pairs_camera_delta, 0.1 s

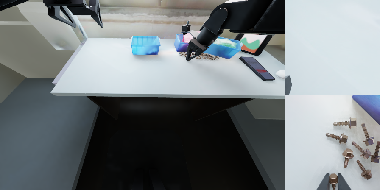R 238 -189 408, -10 37 92, 76 -56 32, 9. L -206 -265 296, 0 3 100, 100 0 0, 99. Base. Camera 273, 0 -50 -87

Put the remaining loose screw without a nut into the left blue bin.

R: position x=+1 y=+2 z=-1 rotation rx=-0.7 ry=+0.5 rz=-0.3 grip=-9 | L: position x=+0 y=+0 z=+0 rotation rx=+0.1 ry=+0.0 rz=+0.1 | base forward=+0 left=+0 turn_left=+0.0
